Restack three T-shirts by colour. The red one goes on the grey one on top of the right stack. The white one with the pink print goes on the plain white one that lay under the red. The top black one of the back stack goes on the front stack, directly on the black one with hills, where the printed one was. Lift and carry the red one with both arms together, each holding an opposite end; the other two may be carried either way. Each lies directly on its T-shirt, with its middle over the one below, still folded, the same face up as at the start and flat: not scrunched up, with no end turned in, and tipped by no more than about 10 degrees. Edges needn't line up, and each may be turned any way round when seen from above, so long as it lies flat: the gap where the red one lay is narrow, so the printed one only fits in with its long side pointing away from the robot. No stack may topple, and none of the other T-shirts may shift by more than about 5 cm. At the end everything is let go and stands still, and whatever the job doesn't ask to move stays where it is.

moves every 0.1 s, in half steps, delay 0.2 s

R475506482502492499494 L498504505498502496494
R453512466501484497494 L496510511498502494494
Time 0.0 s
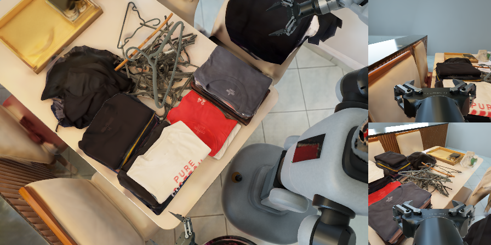C575 R580764420419558498497499600102e711728370 L484766239421528554556495583102e627771176

R436514451501478497495e476460565 L493512514496504495495e477466456
R456506469501486497500e483454546 L496510511e485454450
R463516466500484496494 L497514508496502495494
R451514462501482497494 L496516511497502493494
R439518454502478495500 L493514514497504493495e469462459
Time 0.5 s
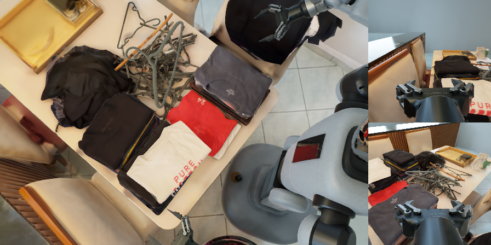C575 R569766413421560488484498599095e707722381 L483768242423532555557496582096e622765169

R461512471501486497500e470468548 L495508509e476450454
R461510471501486497494e468466546 L499514507495502493493
R455518467502484495494 L495516509495502493494
R439516454502478495495 L493514514495504493495e465458465
R461514469501486497500 L495510509e475446461
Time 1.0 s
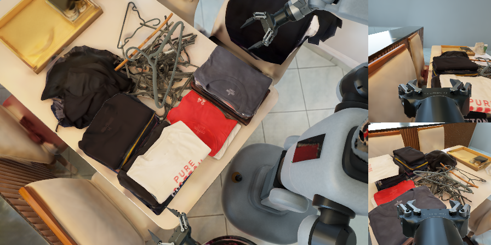C575 R556769404425562478470497595086e698718393 L482770245427538556559495580086e616758162

R461514471499486498494 L496512506496502495493
R452516464500484496494 L494514507498502494494
R441518454500480496495 L494514511497502493495e463454470
R463512470501486497500 L496510506e469442468
R462514473501486497494 L497510508496502495493
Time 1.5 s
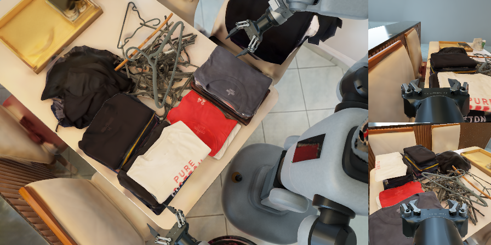C575 R544772395430564468456497590079e684715406 L480773248430543557561493579080e609750155

R452516464500482496494 L495514509495504493494
R441518454500478496500 L492514512495504493495e456454480
R461514471501488497500 L494510507e467448479
R464514472500488496494 L496510506497502497493
R454518463500482496494 L494514507496502495494
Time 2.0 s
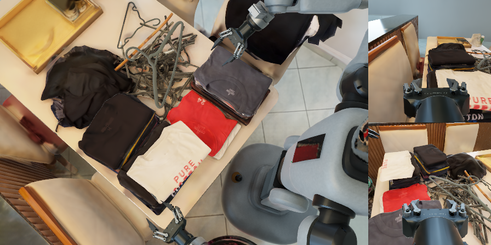C575 R533774387436566460445497583073e668713416 L480775251433547558562493578073e600739150

R442520455500478496495 L491514510497502493495e458460488
R462516473501486497500 L494510507498502494500e467458488
R462516473501488497493 L493510505496502495493
R453518466502484495494 L494514507496502495494
R443520453502478495500 L494514511495504493495
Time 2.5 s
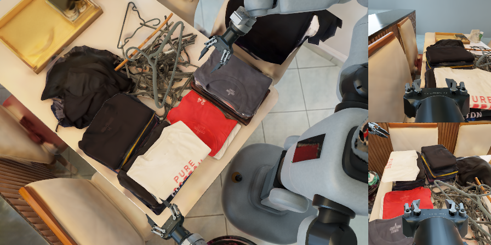C575 R522777380443568453434497575066e651711421 L479777253437552558564492577066e592730147

R461514471501486497500 L494510507498502494500e471468497
R466528477502488495494 L492510508496502495494e464464498
R461542471503484492494 L493516509494504492494
R452548460505478491500e392484496 L490518513494504492495
R471532478502488495500e433484496 L492510506496502495500
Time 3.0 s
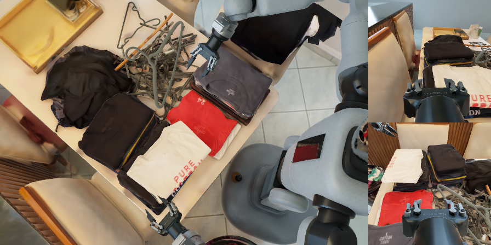C575 R510782371454571447424499565057e632710423 L478781257442557558566491575058e583724147

R479536492509496492500 L493516509494504492500
R477554492518498486500 L493522514491508484500
R475564478520496481500 L487522514488508483500
R481568482518498481500 L488522512489508485500
R489574489517498484500 L489522511491508484500
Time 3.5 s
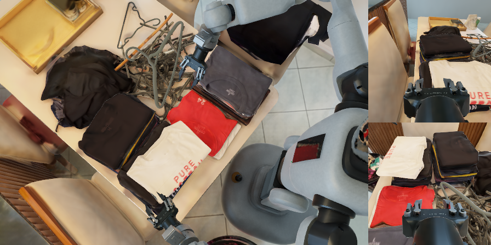C575 R504794366465580451420501559056e613708421 L476785260452566557569488572056e571717149

R494576492516498482500e428488474 L489522511491506484500
R497554493512498486500e442482477 L490516507493504490500
R495540498511498491500 L493514505494504492500
R492534501510500493500 L497518503494504492500
R494536496508498492500 L495514504495504493500
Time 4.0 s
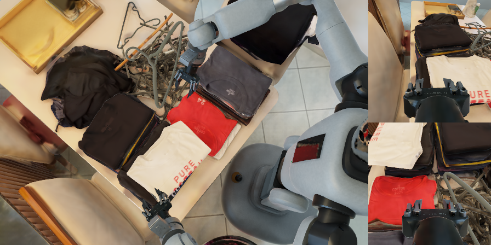C575 R502808364476589461419504559056e598706417 L475788263462574555571485569056e559709154

R498536496505498491500e458486479 L497514503497502493500
R501530497506500493500e463480479 L497510503497502493500
R496518502507500497500 L498508501496502495500
R496510500506498498500 L498508501
R496510502 L500506500498500496500
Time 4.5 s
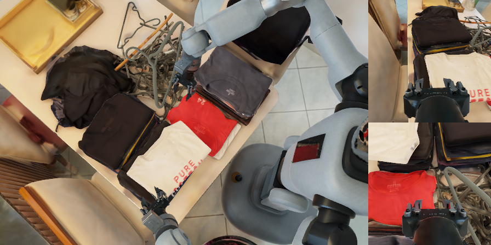C575 R501816363481592466419505558056e590704412 L474791265468578554572483567056e552705157

R498512501503500497500 L498506501
R500514500e478482483 L498506501498502496500
R502516495502500495500e475480482 L499506503e487478510
R499508503 L497504499e489474509
R496500502
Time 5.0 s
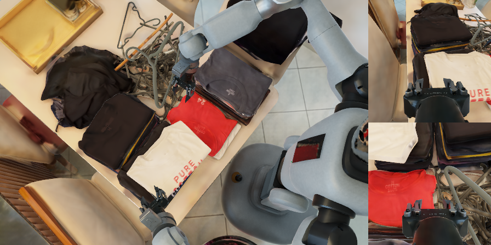C575 R501819362484593468419506558056e586703410 L474792266471579553573482566056e550703159

hold
hold
hold
hold
hold
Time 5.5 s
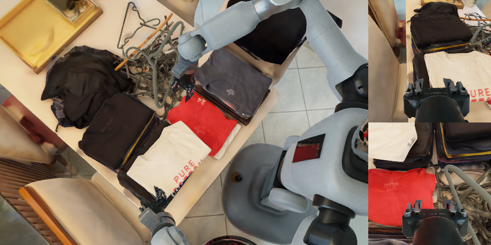C575 R501819363484594469419506558056e584702409 L474792266471580553573482566056e549701160

hold
hold
L491518510
L483536520
L481548521
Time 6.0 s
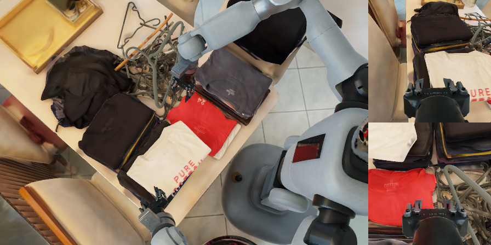C575 R500819363484594469419506558056e584702409 L473793267470579554573482566056e547699161

L480548519497502499500e449470548
L489530509497502499460e468478531
L495512498497500499460
L498502496500498500460
L498502496500500500473
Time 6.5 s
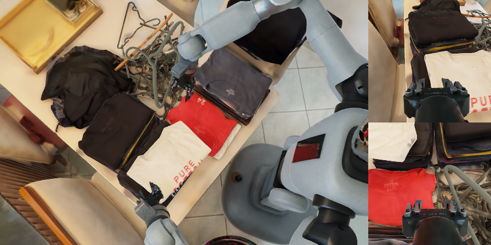C575 R500819363484594469419506558056e584702409 L469801271471580553573482566037e539695168

L498502496500500500485
L501504497499500498491
L501504497499500498491
L501502497498500501491
L486486482
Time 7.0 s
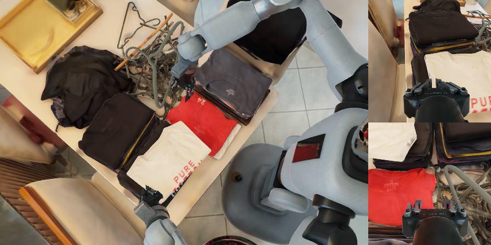C575 R500819363484594469419506558056e584702409 L469801271472580553573482566011e539695168

L472470466
L467478468
L472492480
L484504487e494480511
L486504487e492476512
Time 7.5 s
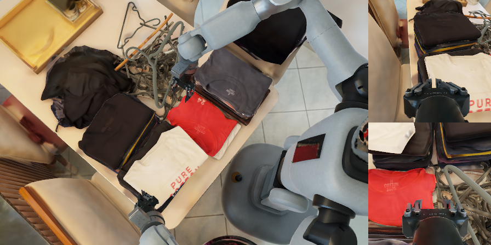C575 R500819363484594469419506558056e584702409 L465798265472580553573483566011e541694167

L486502487
L484502487
L485502489
L488502492
L494500496e495486509
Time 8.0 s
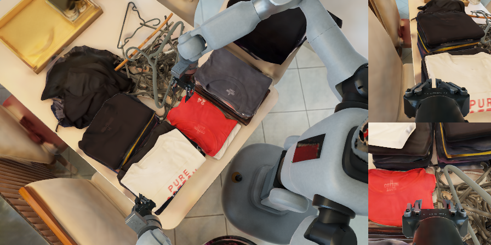C575 R500819363484594469419506558056e584702409 L463799263472580553573483566011e540692168

L496498500e495486509
L496496500
L496496502
L496496502
L496498502
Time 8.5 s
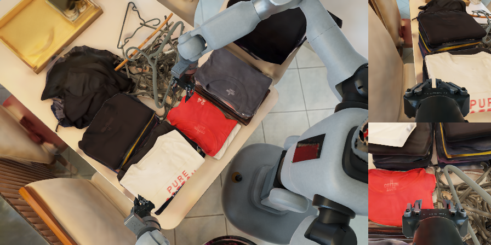C575 R500819363484594469419506558056e584702409 L462799262471580553573483566010e539691169

L498498501
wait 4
L500500500502500499526
L500500500502500499526
L502500499500500500522
L504502500499500498508
L504502500
hold
hold
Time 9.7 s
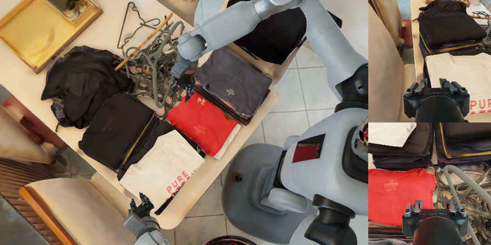C575 R500819363484594469419506558056e584702409 L462799262471580553573482566035e541691168

hold
L510458493
L521414489501502502500
L540424513501514508500
L563468534500526511500e528486484
L565492535501524508500e514478496
L561492535499522509506
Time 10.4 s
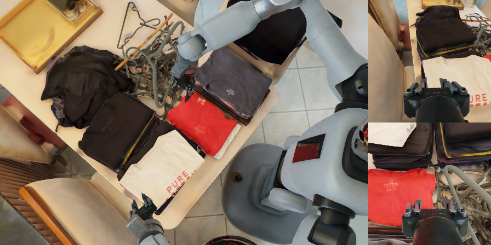C575 R500819363484594469419506558056e584702409 L469788263473579555579486560035e547691163

L564492538500526511506
L566492541502526510500
L565494540499524509500e507482501
L568492543500526511500e503474507
L567492539500526511500
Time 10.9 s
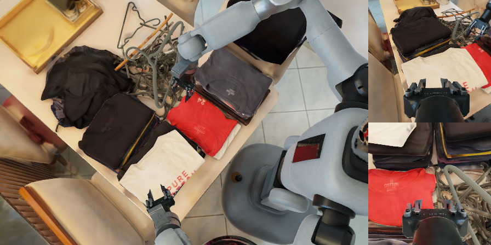C575 R500819363484594469419506558056e584702409 L483786271477577559590494542041e550688162

L569494538499524509506
L568492541500526511506
L565492540500526511500
L567494539499524509500
L569492540499526509500
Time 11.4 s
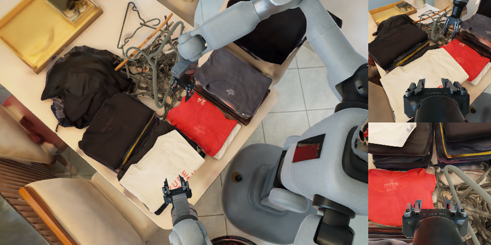C575 R500819363484594469419506558056e584702409 L498785280483576563598504521046e550685163

L565492540500526511500
L565492540500526511505
L568492541500526511505
L566492537500524511500
L565500540500526511505
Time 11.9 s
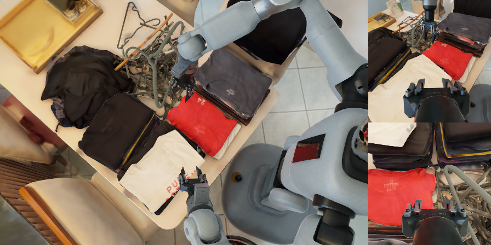C575 R500819363484594469419506558056e584702409 L514783289490575565599513499050e548681166

L566506543498530512500
L556508535499524509500
L550518535501520506500e463496535
L551530537498518505500
L551532539497518503500
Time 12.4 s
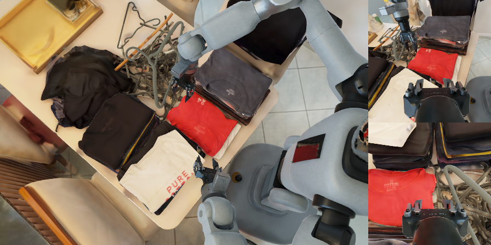C575 R500819363484594469419506558056e584702409 L527786298497575566595522479054e540677175

L544542536498516501500
L535552535498512501500
L528560534497510499500
L517536523497506499500
L511538521498506501500
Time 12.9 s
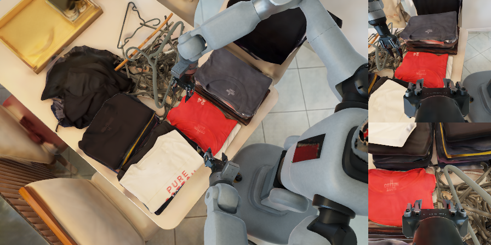C575 R500819363484594469419506558056e584702409 L538798307505577564591522466054e527678190

L514550529498508501500e459538552
L520560531497508499500e457546558
L508540525
L508532518500506500500
L508530518500506500500
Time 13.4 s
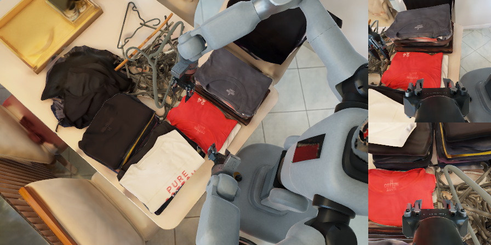C575 R500819363484594469419506558056e584702409 L542809312509578562589521460054e518685203

L507530517
L504522515500502500500
L504518514500504500500
L501514513
L504512509
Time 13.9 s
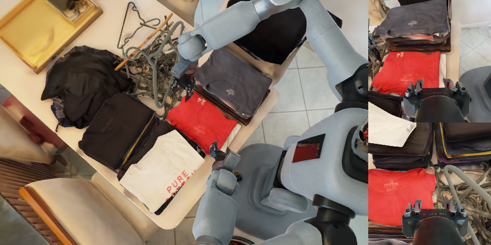C575 R500819363484594469419506558056e584702409 L544816315511579561588520457054e514689210

L502510510500502500500
L502510510
L502510510
L501506508501502502500
L498502505
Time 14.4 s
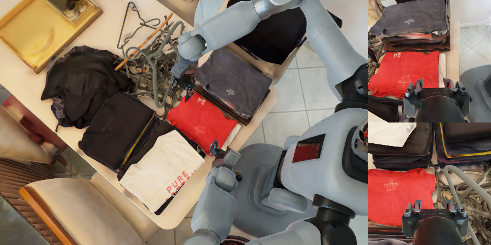C575 R500819363484594469419506558056e584702409 L545819317513579560587520455054e513692214

L497498503
L499498503
L499498503
L499498503
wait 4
R497514493 L503512512
R496528485500498500500 L506526519500498500500
R499540477 L506534524
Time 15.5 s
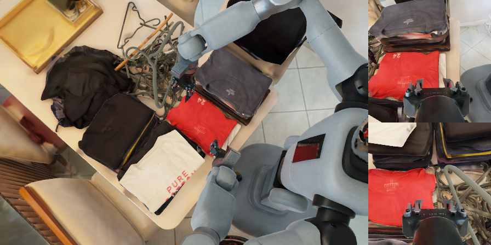C575 R500819363484594469419505558056e583702408 L546820318512579560587521454054e512694217

R499542477500496500500e472510481 L505534522500496500500
R499540478500496500495e471506478 L503532523
R501540482501498497495 L505534522
R501524491499500498460 L499522513498498501460
R502514495500500500460 L497508503498498501460
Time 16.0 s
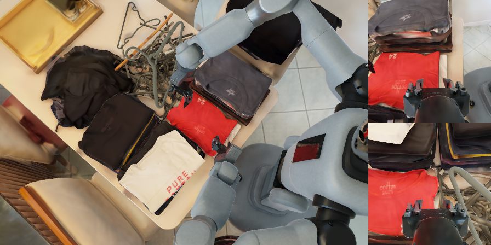C575 R499828358485594469418505556052e579704405 L548828324512579561587521456054e510700223

R506510498500500500460 L497502499498500501460
R506508499500500500477 L503504497497500499474
R515508494498498496490 L497502497500500500485
R515508494498498496492 L491502499501500502491
R513508494498498496492 L491502499500498500491
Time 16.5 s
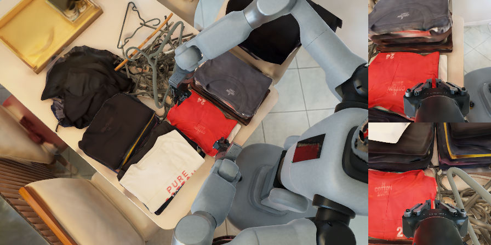C575 R497829358483594469418504557010e578705404 L549829325512579560588520456010e509702225

R509508496499500498492 L493502499500498500491
R512482493 L495478498
R519456488 L495454498
R517428484 L503432497
R509414490e521430504 L511424495
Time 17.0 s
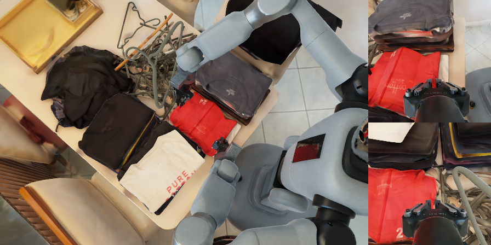C575 R502827354486594468418507556010e579702405 L546825325510579560588521457010e510698223

R503400492e523420499 L513412494
R499392498 L514402498
R489384505 L513396501
R484384509 L515396500e531450445
R480382509502500506492e524418481 L515396500e533456445
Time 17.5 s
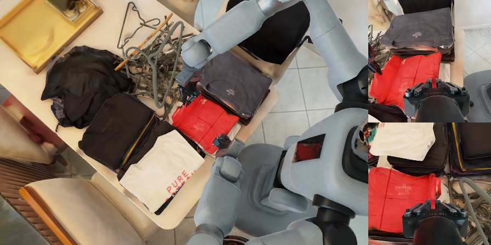C575 R507806351487594468417508556010e585687405 L546804324510579560588521458010e515684213

R479382507502500506492e523412473 L515396500
R480382509503500507492 L513394501
R482382508502500506492 L513396501
R483422507e517450480 L513438501
R478462509503502507492e506468484 L513478499
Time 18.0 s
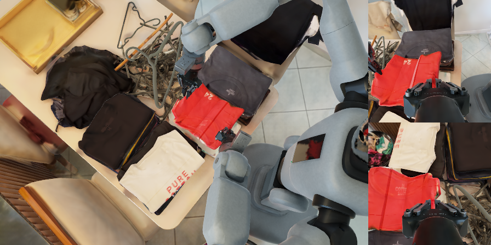C575 R507781351488594468417509555010e590673402 L546778324510579560588520458010e523674203

R486488508502500506492 L515500496
R487486506 L515500496
R486484504 L514500496
R485484506 L514500496
R486488504 L508500499
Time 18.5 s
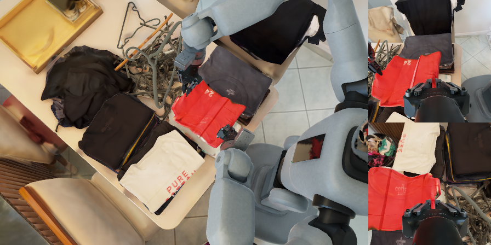C575 R506777352487594468417507555010e592668401 L547775324510579561588521458010e525671200

R492492501 L506500499
R496496500 L504500500
R497498499
hold
hold
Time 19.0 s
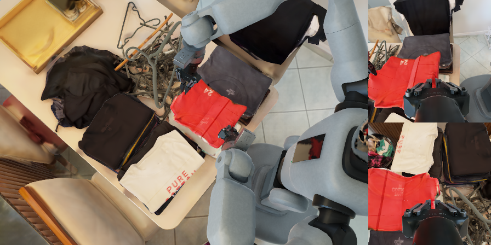C575 R505776352485594468417506556010e593668401 L548775324511579560588521457010e525671201

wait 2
R517500523 L519500524
R536500548 L538500547
R548502562 L545502559
R534502540e530474498 L524502540
R534500540e528472494 L522500541502500499491e497480560
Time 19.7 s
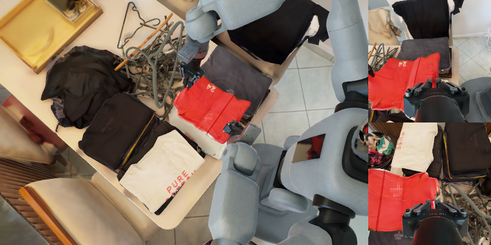C575 R510776360485594469417505555010e598667403 L554775331512579560588520457010e523669210

R543500554 L530500550e499476574
R549502564 L538500558503500501492
R535504541 L522500541
R534504540 L522500541
R542502547e541494509 L531500552502498499492e501496569
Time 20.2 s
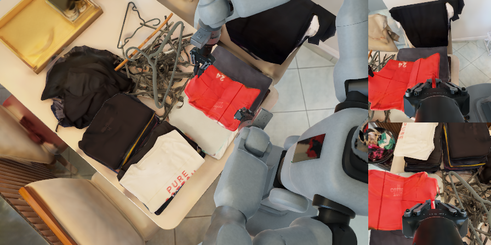C575 R517775370485594469417505555010e607664405 L562775341513578561588520457010e521666226

R548502562e549496512 L539500561
R533502540 L523500543
R533502540 L523500543
R542500547 L531500552502498499492
R548502562 L542500562e497528569
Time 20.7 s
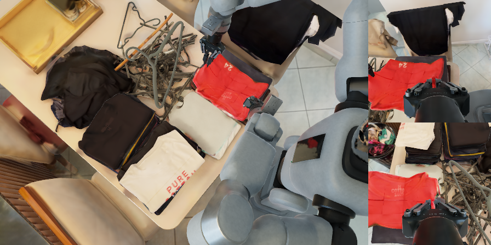C575 R527776381485594468417505555010e617665408 L571775353513577562588520458010e521667242

R533502540 L523500543e494528542
R521528528 L513526529
R518554523 L509554527
R523560518 L513556520
R515562509e493534518 L504552509e478566520
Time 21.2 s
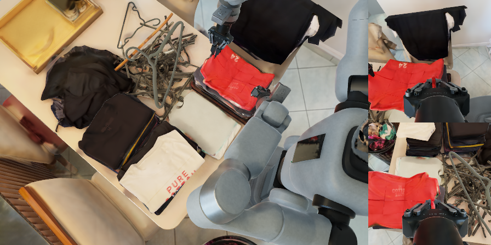C575 R533778391484594469417504555010e623667411 L578778363513576563588520458010e520673253

R505560502e485534515 L496552502e472576506
R504558498 L499552498
R504538500 L496532500
R502530504 L497526497e488538498
R498530505 L498524496e485544496
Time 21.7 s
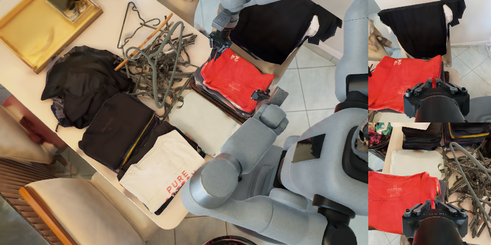C575 R534791394484594469417504556010e620673414 L581791364514576563588519457010e517687260

R498530505 L499524494
R502526504 L498518494
R505520502 L496514495
R503518503 L498512494e493524494
R502516504 L499510494e492528492
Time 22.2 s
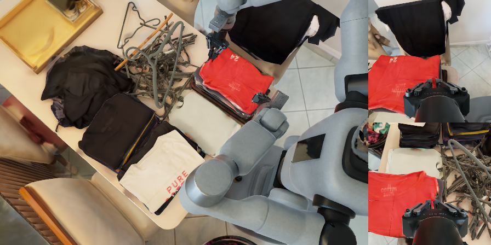C575 R531795395484594469417504555010e617675414 L583795363514576563588520457010e515693260

R500514504 L503508492
R500512504 L505508491
R500512504 L507510491
R501512506 L509510490
R501508506 L509510490
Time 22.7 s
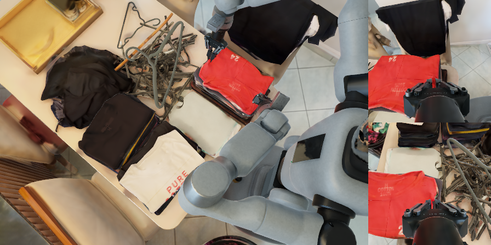C575 R530796396484594468417505555010e615676414 L583796363512576564589521458010e514696260

R502506506 L509510490
R502506506 L507510491
R502506506 L507510491
R501506506 L507508491
R500506504 L505506491
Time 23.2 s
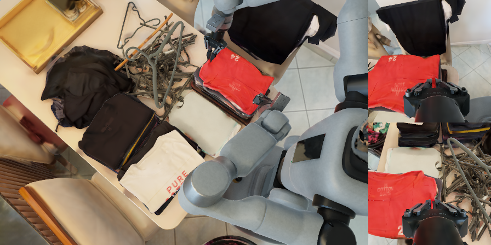C575 R530797396485593468417506555010e614676414 L583796362512576564589521459010e514697260

R500504504 L504504494
R500500504 L504504494
R500500504 L504504494
L503502497
L503502497
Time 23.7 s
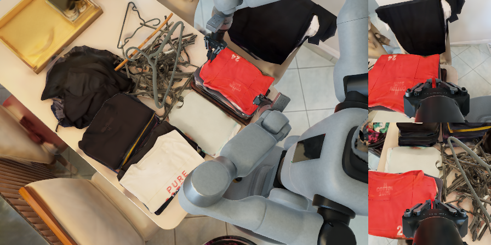C575 R531798396486594468417506555010e614676414 L583796362512576564589521458010e514697260

L503502497
L503502497
L503502497
L503502497
L503502497
L503502497
L503502497
L503502497
R498500501500500500527 L503502497502500499527
R498500501500500500527 L503502497502500499527
R501500497500500500522 L498498501502500499522
R506500489497498499506 L484490513503498501507
R504500489 L486492513
R501500493 L491496508
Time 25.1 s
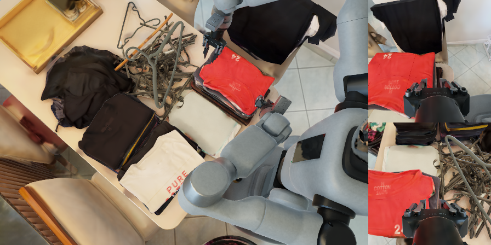C575 R530798397485594469417505556035e614676414 L585797360514577563588519457035e514698260

R500500496 L493498505
L497498503
R500456500 L496458485
R499410503 L490416467
R489422500502498504500 L477430456500494500500
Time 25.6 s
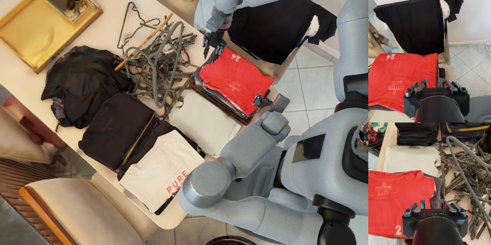C575 R531796396486594468417506555035e614676414 L584796361513576563589519458035e514696258

R490464491503494503500 L463472450498486496500
R497490482503490501500 L453492446498484494500e498468434
R494490487503492501500 L469496463498490496500e505462461
R494492485501494502506 L469498463497490499507
R492492482501492502506 L459500455497486497507
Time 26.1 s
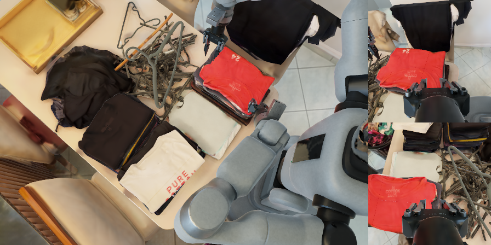C575 R530785394486594468414505551035e616671412 L574784350508576564593517468035e513687241

R492492475503490501505 L446498449496484495505
R495496483503494501500 L470500465497490497500e509472459
R495498483503494501500e496504502 L469500463498490496500e512468462
R494496481503492501500 L459500455498488496500
R495496474500490500500 L445500447496484495500
